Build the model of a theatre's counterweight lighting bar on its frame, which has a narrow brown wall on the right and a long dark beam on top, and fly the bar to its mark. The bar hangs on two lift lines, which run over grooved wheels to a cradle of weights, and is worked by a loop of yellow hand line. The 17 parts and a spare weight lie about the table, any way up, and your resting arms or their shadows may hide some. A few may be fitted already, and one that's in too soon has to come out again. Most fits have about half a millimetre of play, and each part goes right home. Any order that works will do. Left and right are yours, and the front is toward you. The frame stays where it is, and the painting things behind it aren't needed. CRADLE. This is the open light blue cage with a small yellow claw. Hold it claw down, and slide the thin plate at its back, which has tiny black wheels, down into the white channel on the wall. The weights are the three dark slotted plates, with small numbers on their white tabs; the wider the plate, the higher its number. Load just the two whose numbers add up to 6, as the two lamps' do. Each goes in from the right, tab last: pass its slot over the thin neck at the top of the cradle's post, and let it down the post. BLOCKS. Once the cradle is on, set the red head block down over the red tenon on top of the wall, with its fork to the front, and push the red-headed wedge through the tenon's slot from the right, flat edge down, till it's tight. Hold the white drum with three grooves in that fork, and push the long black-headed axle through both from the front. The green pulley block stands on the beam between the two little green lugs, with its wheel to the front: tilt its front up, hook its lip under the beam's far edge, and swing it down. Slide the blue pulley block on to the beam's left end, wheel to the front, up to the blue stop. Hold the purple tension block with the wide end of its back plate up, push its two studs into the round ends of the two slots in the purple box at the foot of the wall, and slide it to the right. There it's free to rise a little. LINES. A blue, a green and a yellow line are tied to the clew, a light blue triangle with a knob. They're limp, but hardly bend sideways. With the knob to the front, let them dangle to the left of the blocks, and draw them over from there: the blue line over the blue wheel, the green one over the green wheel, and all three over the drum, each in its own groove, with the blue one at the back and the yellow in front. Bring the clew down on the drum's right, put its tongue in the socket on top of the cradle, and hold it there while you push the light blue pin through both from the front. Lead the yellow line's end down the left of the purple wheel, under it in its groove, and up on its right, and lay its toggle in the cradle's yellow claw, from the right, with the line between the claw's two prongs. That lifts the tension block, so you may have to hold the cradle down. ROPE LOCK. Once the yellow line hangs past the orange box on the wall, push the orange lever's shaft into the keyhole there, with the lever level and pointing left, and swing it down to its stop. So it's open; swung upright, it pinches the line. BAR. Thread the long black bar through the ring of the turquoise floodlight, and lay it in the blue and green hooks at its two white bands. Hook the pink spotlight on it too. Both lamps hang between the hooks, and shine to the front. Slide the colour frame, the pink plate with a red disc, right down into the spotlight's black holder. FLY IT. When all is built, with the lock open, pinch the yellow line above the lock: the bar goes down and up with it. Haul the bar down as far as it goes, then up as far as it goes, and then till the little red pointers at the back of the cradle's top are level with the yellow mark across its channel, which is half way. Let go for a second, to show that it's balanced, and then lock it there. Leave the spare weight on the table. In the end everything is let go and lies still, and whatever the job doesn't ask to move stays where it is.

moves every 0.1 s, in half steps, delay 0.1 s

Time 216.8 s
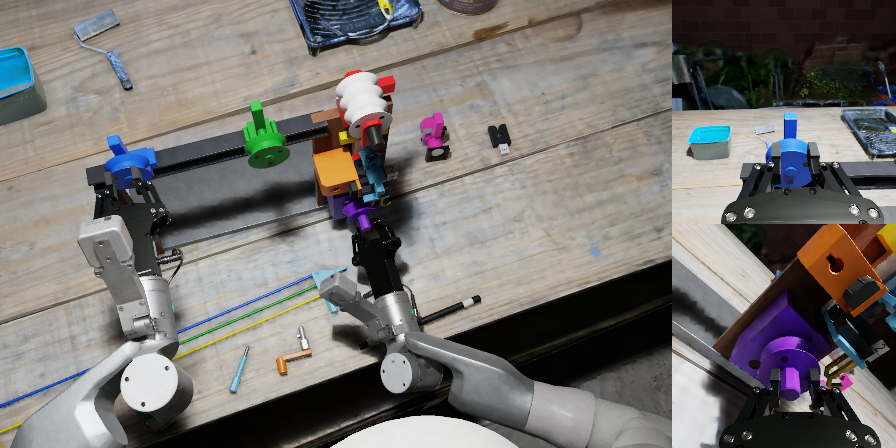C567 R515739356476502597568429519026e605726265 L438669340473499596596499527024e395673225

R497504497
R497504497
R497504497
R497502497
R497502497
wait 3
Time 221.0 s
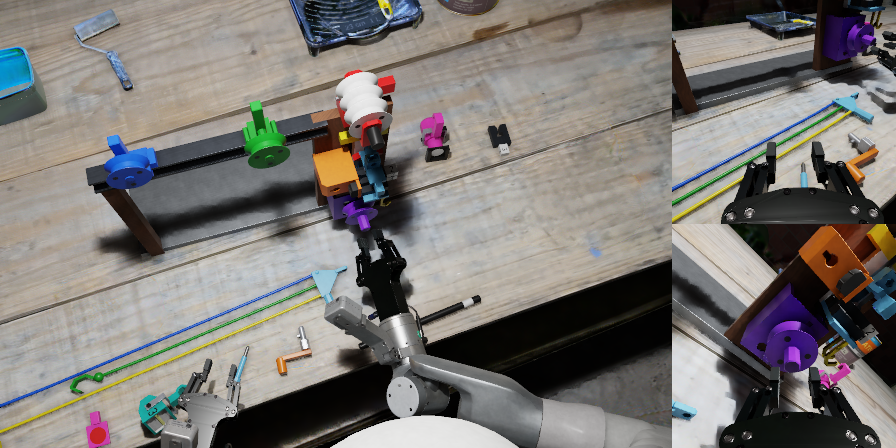C567 R516739347475503597568429520026e608726261 L459744293523514596597502476033e396682195

L499516477496506501500
L502514480498506501500
L499512483498504499500
L500510485498504499500
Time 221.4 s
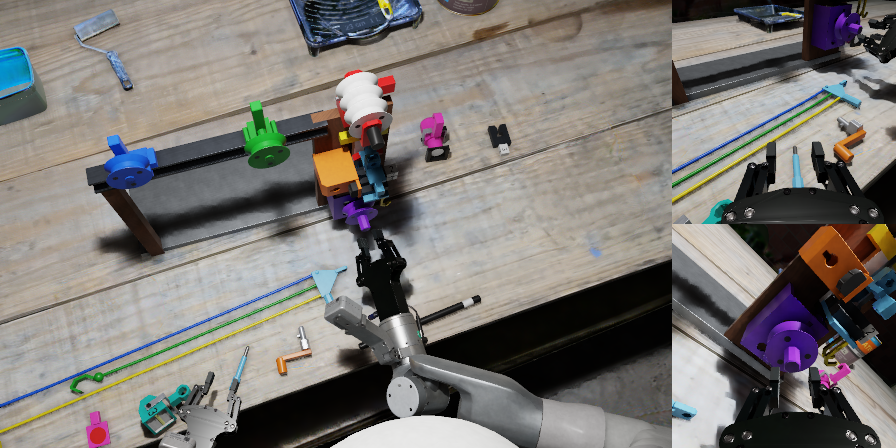C567 R516739347475503597568429520026e608726261 L459747289528516595596501472033e396681193

L498510487
L498510487498504501500
L500510487
L497506491
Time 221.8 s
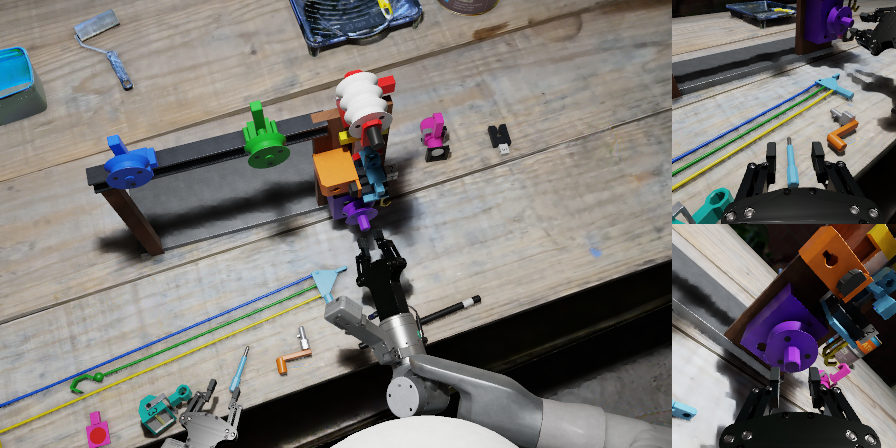C567 R516739347475503597568429520026e608726261 L459749287530517594595501470033e396680192

L499502496
hold
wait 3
L499514498484500504500
L499528498470500508500
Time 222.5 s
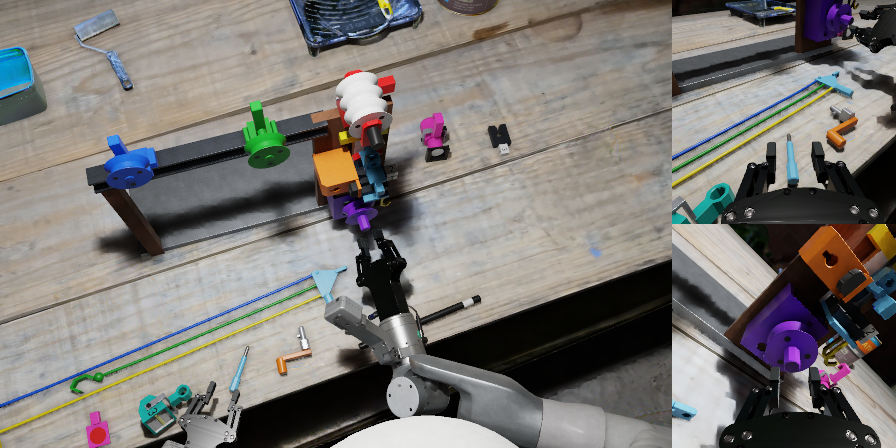C567 R516739347475503597568429520026e608726261 L459752286529526592595500470033e396679191

L498524501470498510500
L499520504470498510500
L501520504470498510500
L500518508469498512500
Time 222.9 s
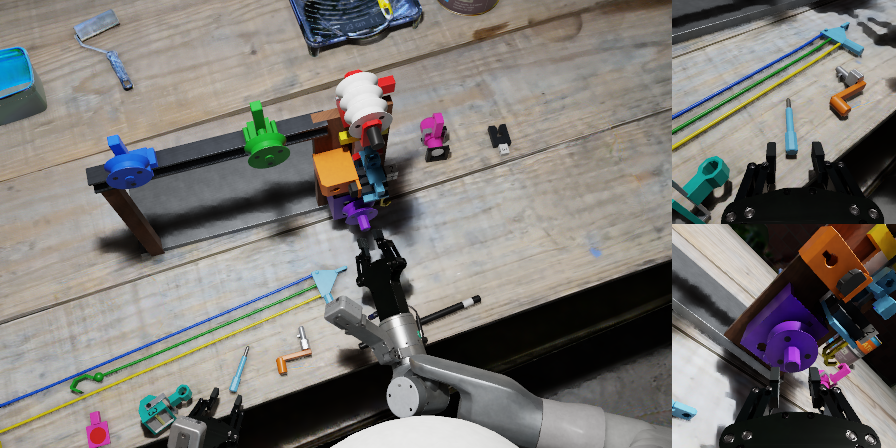C567 R516739347475503597568429520026e608726261 L459758285525548584596500471033e396676191

L504514516481500507500
L506504523
L506510516499500502500
L502510513
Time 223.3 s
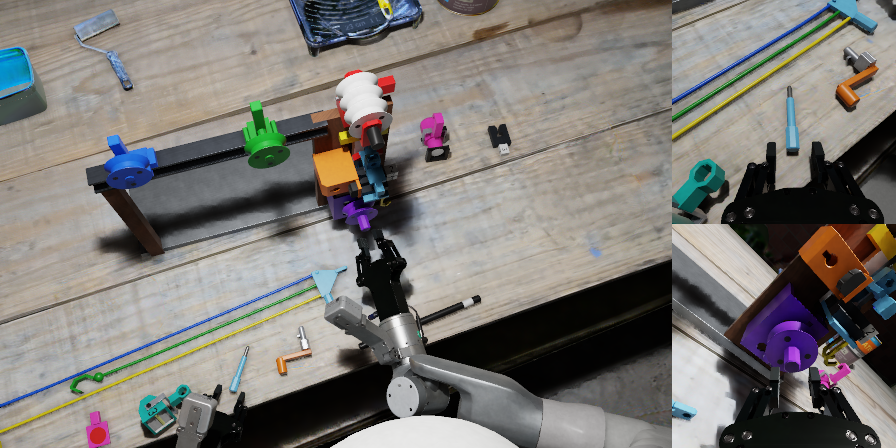C567 R516739347475503597568429520026e608726261 L460762287523556580596501471033e396677192

L503502511
L500502513
L502504513
L504506516
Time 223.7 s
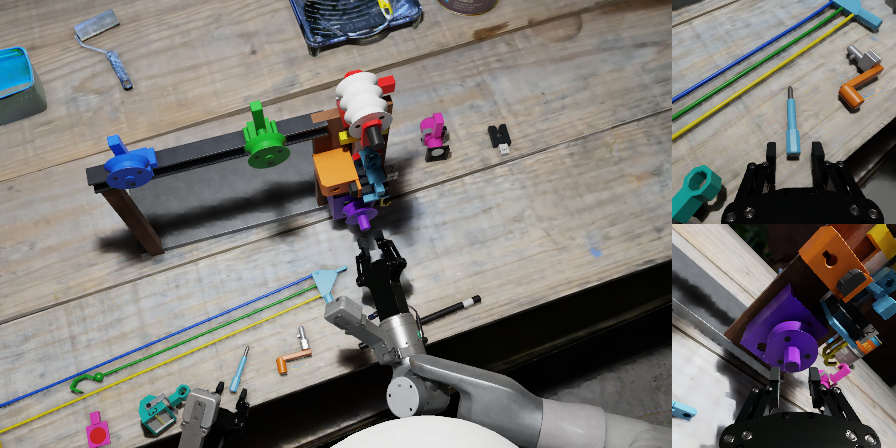C567 R516739347475503597568429520026e608726261 L460763289523556580596501471033e396679194

L502504513
L500500508500500500468
L498498506498500499468
L499498504500500500480
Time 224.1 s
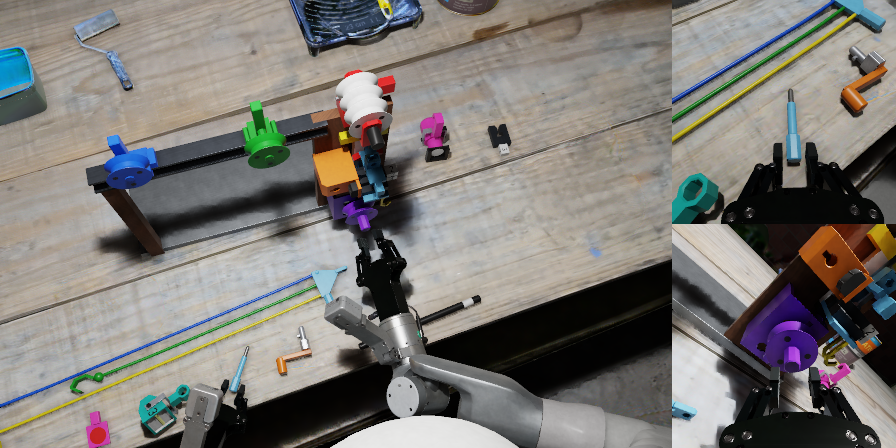C567 R516739347475503597568429520026e608726261 L460764290523557579596500471012e396680196

L499496504502500501489
L499496504500500500489
L499500502500500500489
L501498502
